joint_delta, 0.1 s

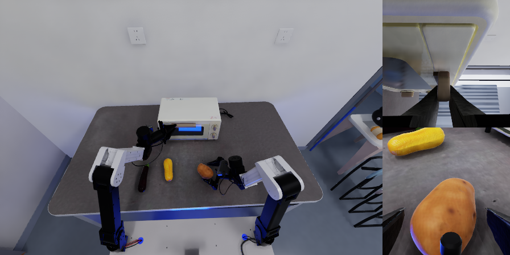R joints 15 101 27 38 -44 -29, 304 -95 30, 34 82 -45, 92 -39 -2, 94. L joints -11 119 66 53 41 -90, 503 75 185, 59 -81 -1, 2 0 100, 11. Camera -83 3 848, 66 -2 -75, -4 -100 0

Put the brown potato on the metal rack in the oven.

R500502500503501503500 L501502501503496500493
